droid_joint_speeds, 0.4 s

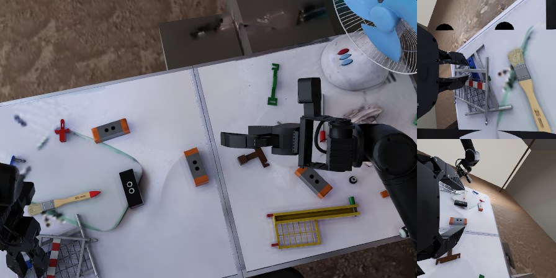R joints 1 -34 -7 -117 -105 60 -26, 449 -133 205, 51 68 -53, 18 -69 -70, 107. L joints -94 33 -141 -61 107 74 -10, 338 402 26, -44 21 -87, -39 -92 -2, 32. Camera 150 21 1112, 32 -11 -94, -33 -94 0

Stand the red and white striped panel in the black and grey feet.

[0.00, 0.00, 0.00, 0.00, 0.00, 0.00, 0.00, 0.01, -0.04, -0.02, -0.09, -0.03, 0.06, -0.05, 0.00, 1.00]
